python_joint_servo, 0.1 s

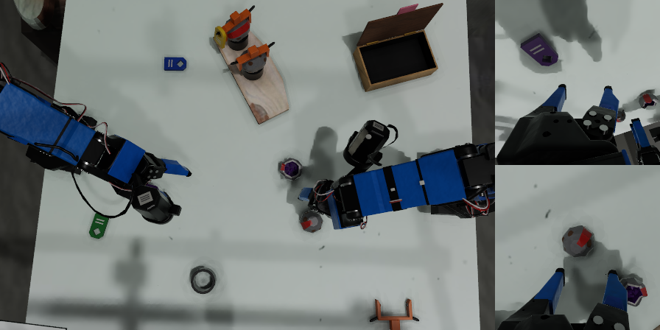R joints -13 15 20 55 -33, -57 -117 49, -1 0 -100, 32 95 0, 46. L joints 13 -34 68 24 75, -59 135 47, -19 -50 -85, 80 -57 16, 46. Camera -118 1 722, 16 2 -99, 12 -99 0
right.servo_j([-0.232, 0.266, 0.344, 0.960, -0.582])
right.gripper.move(0.046)
left.servo_j([0.222, -0.592, 1.186, 0.410, 1.302])
left.gripper.move(0.046)

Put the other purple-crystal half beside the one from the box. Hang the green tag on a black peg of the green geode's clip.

left.servo_j([0.324, -0.653, 1.160, 0.568, 1.249])
